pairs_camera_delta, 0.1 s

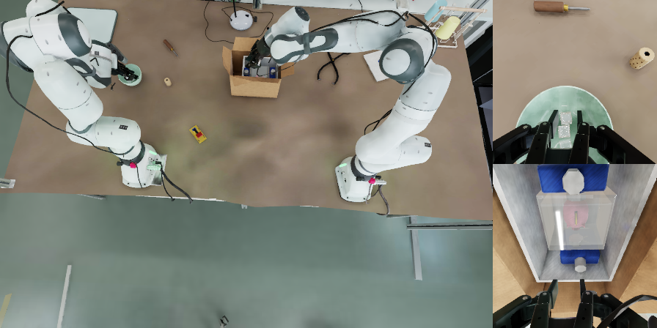R 9 -486 1192, -56 19 81, -4 97 -26, 36. L -601 -476 1324, 36 -5 93, 66 72 -22, 31. Camera 1201, 1 -26 -97

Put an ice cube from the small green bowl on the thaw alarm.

R: position x=+15 y=-3 z=-54 rotation rx=-0.9 ry=+1.0 rz=-0.1 grip=+1 | L: position x=+1 y=-2 z=+13 rotation rx=+0.9 ry=-1.6 rz=+0.4 grip=-1
